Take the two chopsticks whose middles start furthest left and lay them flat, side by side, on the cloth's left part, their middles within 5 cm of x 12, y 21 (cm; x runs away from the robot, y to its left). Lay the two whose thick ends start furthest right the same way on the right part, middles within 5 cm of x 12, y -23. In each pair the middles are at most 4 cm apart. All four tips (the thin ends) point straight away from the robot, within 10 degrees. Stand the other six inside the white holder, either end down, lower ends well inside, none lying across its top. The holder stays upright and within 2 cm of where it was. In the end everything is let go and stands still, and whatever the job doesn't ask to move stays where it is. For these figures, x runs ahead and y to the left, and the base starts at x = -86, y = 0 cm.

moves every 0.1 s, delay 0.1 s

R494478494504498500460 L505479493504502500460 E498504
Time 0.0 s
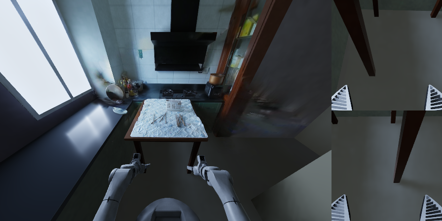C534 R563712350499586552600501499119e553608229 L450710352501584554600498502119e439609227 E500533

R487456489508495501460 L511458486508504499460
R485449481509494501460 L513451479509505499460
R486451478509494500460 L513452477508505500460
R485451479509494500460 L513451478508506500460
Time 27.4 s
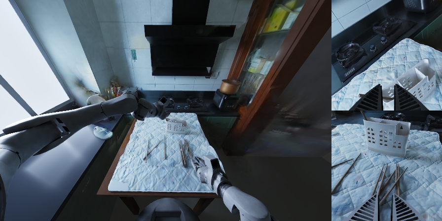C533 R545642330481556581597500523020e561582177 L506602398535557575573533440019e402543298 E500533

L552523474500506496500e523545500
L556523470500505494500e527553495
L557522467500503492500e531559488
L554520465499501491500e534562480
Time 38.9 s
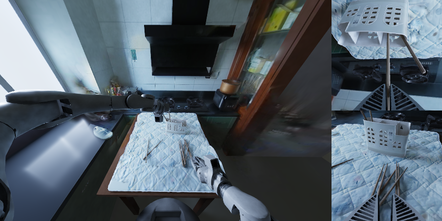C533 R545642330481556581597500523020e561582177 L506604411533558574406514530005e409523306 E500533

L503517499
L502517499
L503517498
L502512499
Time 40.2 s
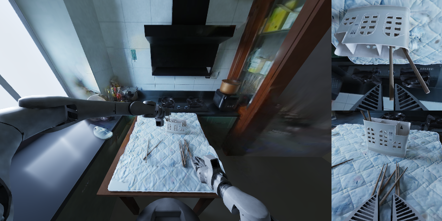C533 R545642330481556581597500523020e561582177 L507612410533559574406515530018e410527306 E500533

L481461463498496494500
L479464461495491488500e462496468
L485480477489479474500e475513477
L492498492483470463500
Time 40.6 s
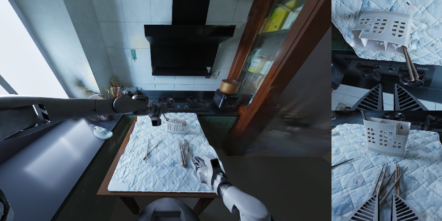C533 R545642330481556581597500523020e561582177 L501597396533558574406530519018e399524298 E500533

L496506498481467459500
L498505498481467459500
L500506497481468458500
L501506497481468458500
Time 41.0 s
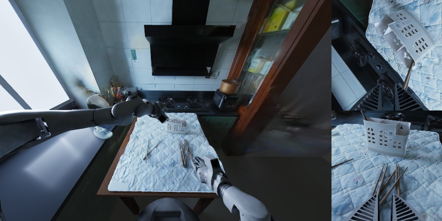C533 R545642330481556581597500523020e561582177 L499596395533558575442575467018e397535295 E500533

L500508497480467459500
L501510495480468460500
L502512494480468459500
L504516491479468459500e542590481
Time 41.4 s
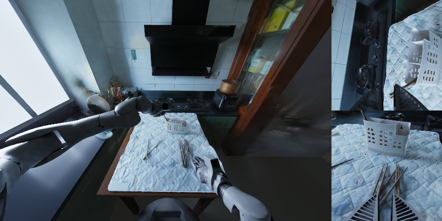C533 R545642330481556581597500523020e561582177 L498594397533556576516576437018e403553294 E500533

L506520487478469458500
L514526484483483474500e579582472
L510517489482477467500e607571466
L506514491485481473500e584548473
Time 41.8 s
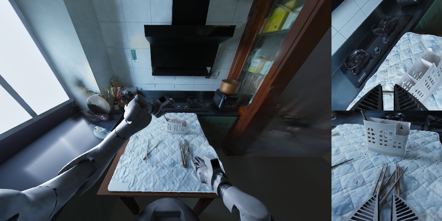C533 R545642330481556581597500523020e561582177 L497594397531556577562549439018e423582287 E500533

L510517488489489482500e555528480
L515512490495499493500
L503503498
hold
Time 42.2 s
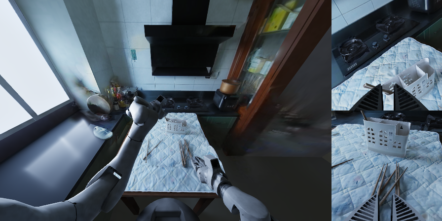C533 R545642330481556581597500523020e561582177 L500598394533558574577529443018e441592281 E500533

hold
hold
L500501501e501500500
L499505500499499499500e501502497
L498512497499498498500e501505492
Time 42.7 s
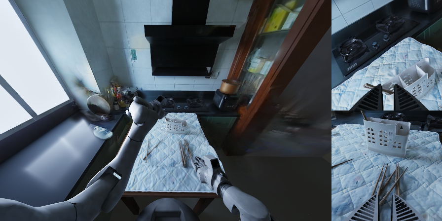C533 R545642330481556581597500523020e561582177 L499598394533558574577529443018e441593280 E500533

L497518495499497498500e501509486
L495523493498497497500e501511481
L495527491497496496500e502513477
L494530488498495496500e502514472
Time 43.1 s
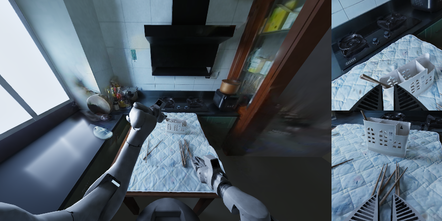C533 R545642330481556581597500523020e561582177 L497607392532559574581524447018e442597273 E500533

L493534485498494496500e502515467
L490537482497493496500e502515464
L489538479496492495500e503513462
L486539477496491495500e502512460
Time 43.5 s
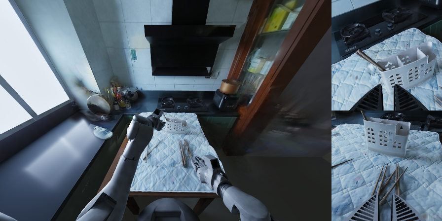C533 R545642330481556581597500523020e561582177 L494621386528559575588517455018e442602259 E500533

L483540474495490495500e502510457
L481540470495488495500e503508456
L480539467495487496500e503506454
L477539464494487496500e502503454
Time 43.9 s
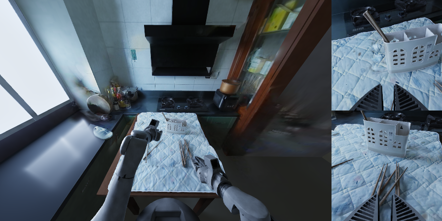C533 R545642330481556581597500523020e561582177 L486636376519562576595508469018e443606243 E500533

L475537462493487496500e502501456
L474535460493487498500e502498457
L474532459493487498500e502496458
L474530458493488498500e502495460
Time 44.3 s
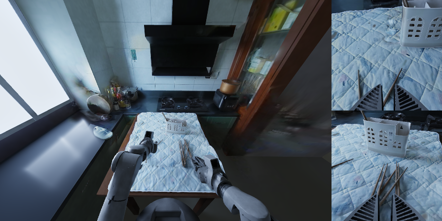C533 R545642330481556581597500523020e561582177 L477648362510568573599502485018e444606228 E500533

L476526459494489499500e502494464
L479523462494490500500e501493468
L481519466494491500500e501494475
L484514472495492500500e501494480
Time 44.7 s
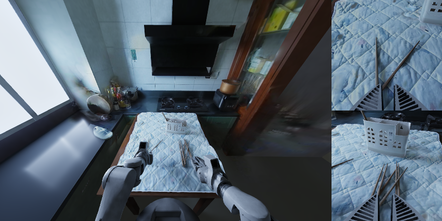C533 R545642330481556581597500523020e561582178 L468659347500574567600500500018e445603215 E500533

L488510479497494500500e501495484
L493505488498497500500e501497490
L497502495e500499496
hold
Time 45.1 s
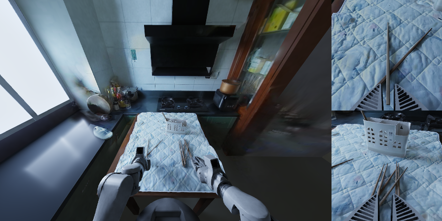C533 R545642330481556581597500523020e561582178 L464662340495577564600500507018e445602210 E500533

hold
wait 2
L500504503
L500508508
L500510512
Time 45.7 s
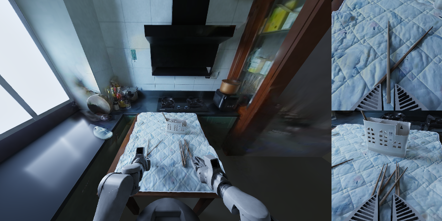C533 R545642330481556581597500523020e561582178 L464663340495577563600501507018e445602210 E500533

L501509513
L502505508
L501505506
L501508505
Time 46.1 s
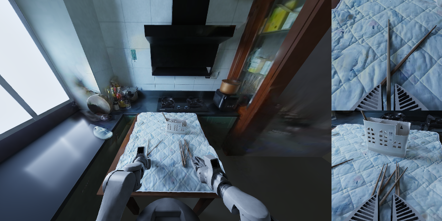C533 R545642330481556581597500523020e561582178 L464667343495577563600501507018e445603213 E500533

L501506504
L501504503
L500501502501500500482
L500500502501500500482e494500500
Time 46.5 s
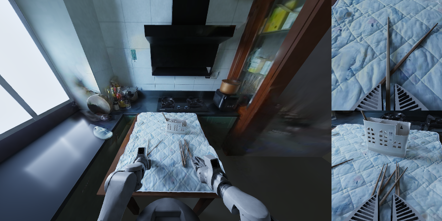C533 R545642330481556581597500523020e561582177 L464669344495577564600500507005e444603213 E500533

L501500501500500500495
L499500501500500500495
L501500501500500500495
L501492501
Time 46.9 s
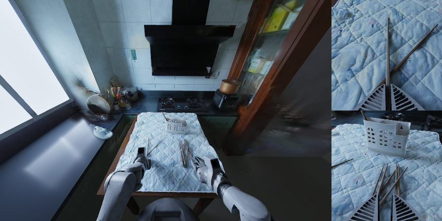C533 R545642330481556581597500523020e561582178 L464669344495577564600500508005e443603213 E500533

L500484501
L500475501
L500471501
L501481502
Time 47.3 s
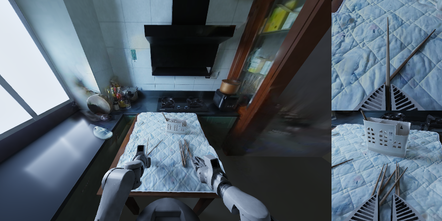C533 R545642330481556581597500523020e561582178 L463663344495577564600501508005e445603214 E500533

L502492502
L502498500
L502499500
L502499500
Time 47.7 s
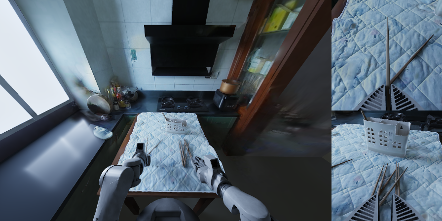C533 R545642330481556581597500523020e561582178 L464659344495577564600501508005e445604216 E500533

L502499501
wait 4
L496502504501501500495
L492504508501502500495
L487505510501502500495
L489504511501502500495
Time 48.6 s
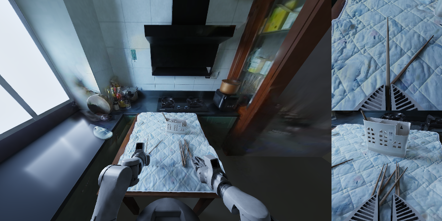C533 R545642330481556581597500523020e561582178 L462660346496576564600500506005e443604216 E500533

L489504511502502500495
L491503509
L490503509501502501495
L490504510e481498508
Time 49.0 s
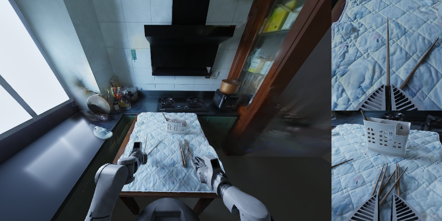C533 R545642330481556581597500523020e561582178 L459662350498575566600500503005e438604218 E500533

L487504512501502501495
L484504512502502501495
L487504512
L490503509501501500495
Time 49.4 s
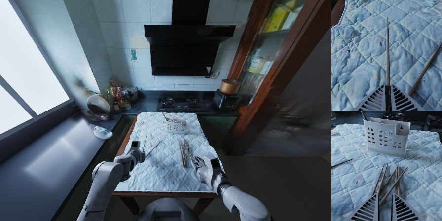C533 R545642330481556581597500523020e561582177 L455664354500575567600500500005e431603220 E500533

L495507505
L497512502
L498511500
L498508499
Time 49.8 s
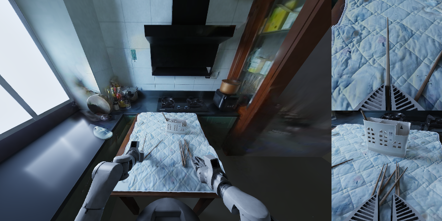C533 R545642330481556581597500523020e561582177 L453666356501574567600499500005e429602221 E500533

L498506499
L498504499500500501514e493498500
L498503500500500501511e494498501
L498502500500500501508
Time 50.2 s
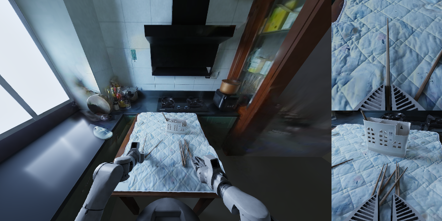C533 R545642330481556581597500523020e561582178 L453668355501574567600500499010e428602221 E500533

hold
L498500501
L497499501
L498477495
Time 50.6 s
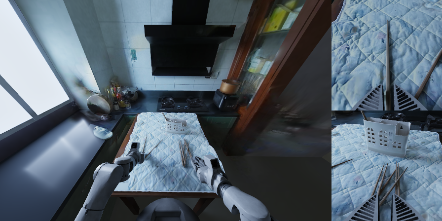C533 R545642330481556581597500523020e561582178 L453669355501574567600500499014e428602221 E500533

L498454489
L502467491
L502491495
L501500497
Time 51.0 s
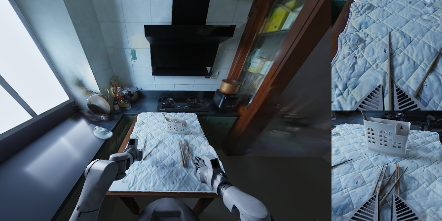C533 R545642330481556581597500523020e561582177 L453657353500574568600501500014e429602220 E500533

L501500498
hold
hold
hold
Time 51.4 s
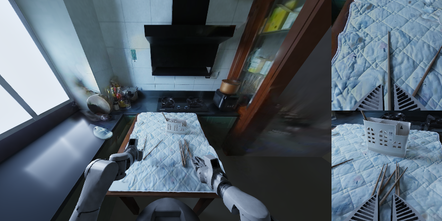C533 R545642330481556581597500523020e561582177 L453657353500574567600500499014e429602220 E500533

hold
L501501500500502500500e495498499
L503502502501506500500e486496500
L507504505501510500500e476492502
L507505505501514501500e466488505
L508505504502518501500e459483507
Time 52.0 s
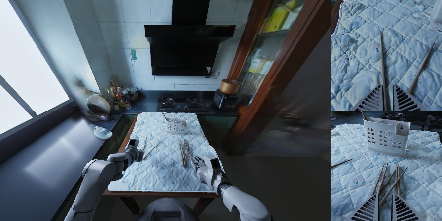C533 R545642330481556581597500523020e561582177 L456658353508574567599499489014e423600221 E500533

L507505501501520501500e456478508
L504507495499521502500e456475510
L502506491499522503500e458472512
L499505489499521503500e463471511
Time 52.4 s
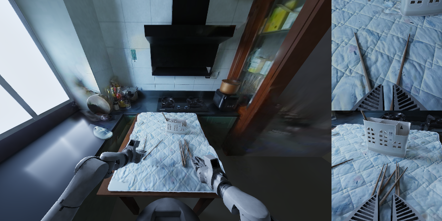C533 R545642330481556581597500523020e562582177 L461660352527573562592499461014e407592224 E500533

L497505486497518503500e469474511
L495504486497513503500e477479509
L495501493499508502500e486486506
L497500498500504501500e494493503
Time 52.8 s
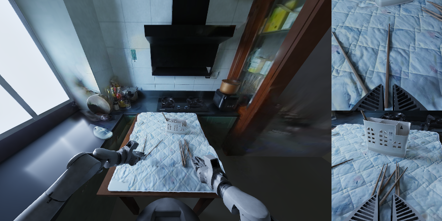C533 R545642330481556581597500523020e562582177 L461662347538576552581499442014e396583228 E500533

L498501499
L498501501
L498501501
hold
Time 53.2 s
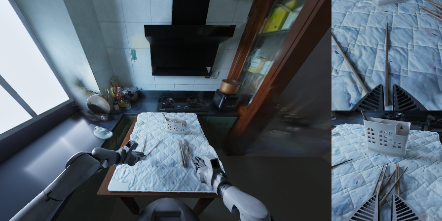C533 R545642330481556581597500523020e562582177 L460662346539576551580500440014e394582228 E500533

hold
hold
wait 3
L502504503500500500505
L504509506500500500505
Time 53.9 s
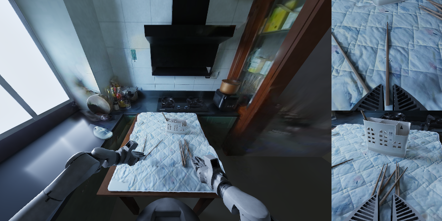C533 R545642330481556581597500523020e562582177 L460662346539577551580500440015e394582229 E500533

L505511508
L504509509
L503508507
L502508505
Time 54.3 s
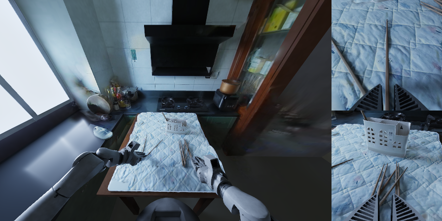C533 R545642330481556581597500523020e562582177 L462667349539577551580500439018e396583231 E500533

L502506503
L501504502
L500502501500500500481
L500501500500500500481
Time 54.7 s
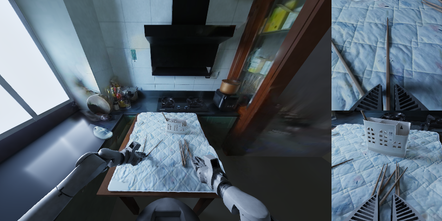C533 R545642330481556581597500523020e562582177 L462669350539577551580500439012e396584232 E500533

L501500500500500500495
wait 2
L500493500
L500484500
L500475500
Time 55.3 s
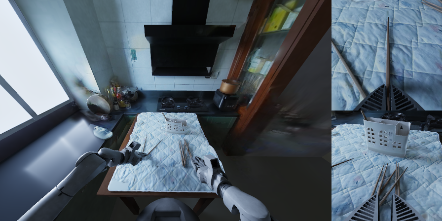C533 R545642330481556581597500523020e562582177 L462667350539577551580500440005e396584233 E500533

L502472499
L502482499
L502494499
hold
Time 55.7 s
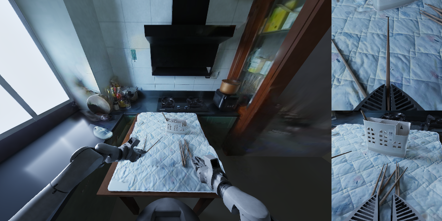C533 R545642330481556581597500523020e562582177 L462659350539577551580500440005e396583233 E500533

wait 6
L494501502500493500496
L489503505500486500496
L494505501500489499496
L493505501500489499496
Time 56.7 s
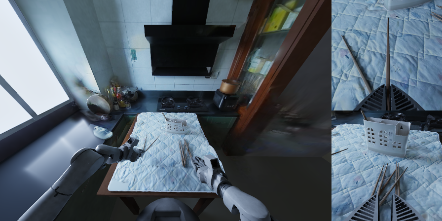C533 R545642330481556581597500523020e562582177 L460659351533576555586500448005e399587230 E500533

L487506503500485500496
L493504501499489500496
L494504501499489500496
L488504505500485500496e524515494
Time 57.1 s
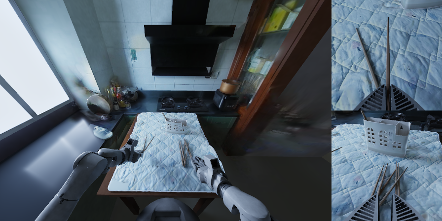C533 R545642330481556581597500523020e562582177 L456661352523577560593500463005e407593227 E500533

L494503503500489499496e516509495
L493504503500489500496
L488506504500485500496
L494504502500490499496
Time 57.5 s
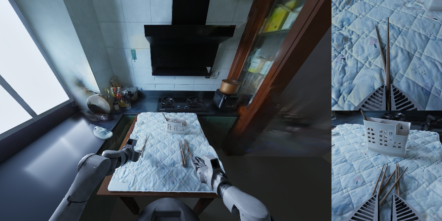C533 R545642330481556581597500523020e561582177 L451662354512577563598501481005e416598225 E500533

L494504502500489499496
L487506503500485500496
L494506501499489499496
L500509500499496500496
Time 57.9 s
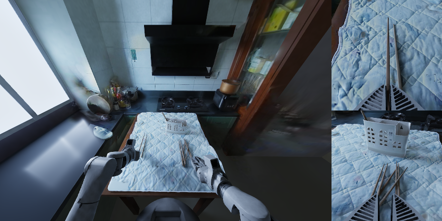C533 R545642330481556581597500523020e561582177 L447664355501576565600500498005e426602224 E500533

L500513500e494498499
L499511500e491497498
L497509499
L500507499
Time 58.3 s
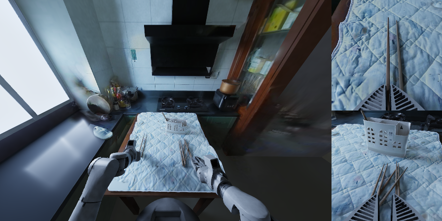C533 R545642330481556581597500523020e561582177 L447667356500577564600500500005e427602224 E500533

L501505499500500500514
L500503499500500500511
L500502498500500500509
L501502499
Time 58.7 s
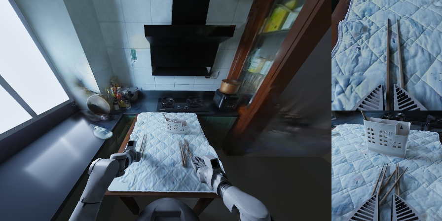C533 R545642330481556581597500523020e561582177 L447668356500577564600500500014e426602224 E500533

L501502499
hold
L500478493
L500455487
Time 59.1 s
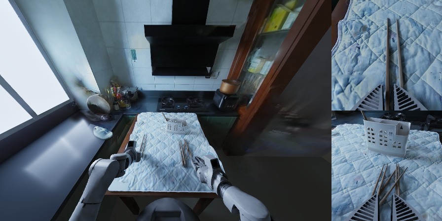C533 R545642330481556581597500523020e561582178 L447667355500577564600500500014e426602222 E500533

L500449475508500500540
L501454465516500499540
L499479471510500500528e481473442
L498499484502500501510e489487479
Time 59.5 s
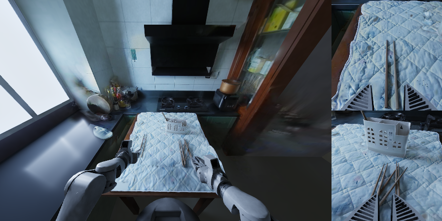C533 R545642330481556581597500523020e562582177 L448648346500567574600499500053e425597208 E500533

L498501497
hold
hold
hold
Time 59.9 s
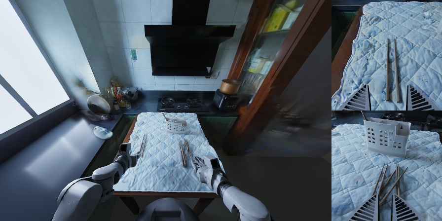C533 R545642330481556581597500523020e561582178 L447649344500567574600500500059e423595203 E500533

R501503501498502500500e498503503
R501513504495506501500e492510511
R497523508492510502500e485517520
R492530508490511502500e480522528
R485530507488510501500e478524534
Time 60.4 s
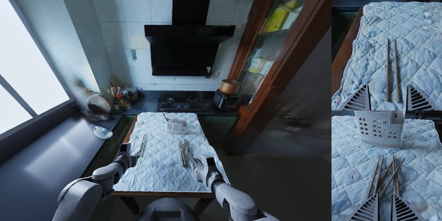C533 R544650331488563577599503513020e558586183 L447648344500567575600500500059e423595203 E500533

R478525505488507499500e477523537
R475516504490503497500e479519536
R477509503492501497500e483514530
R485503503495500498500e488509521
